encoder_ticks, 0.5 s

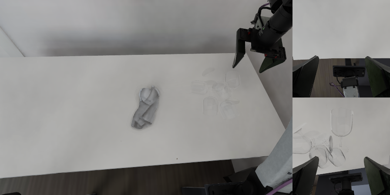R joints -12 124 122 -83 0 4, 391 -393 139, 8 -2 -100, -29 -96 0, 87. L joints 12 86 110 -88 5 10, 273 357 299, 45 0 -89, 0 -100 0, 87. Camera 51 0 563, 48 -7 -88, -7 -100 4
1908,3458,3438,1099,2051,2097,87,2181,3028,3304,1045,2107,2167,87

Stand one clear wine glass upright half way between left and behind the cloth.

1900,3511,3483,1081,2060,2112,87,2181,3028,3304,1045,2107,2167,87
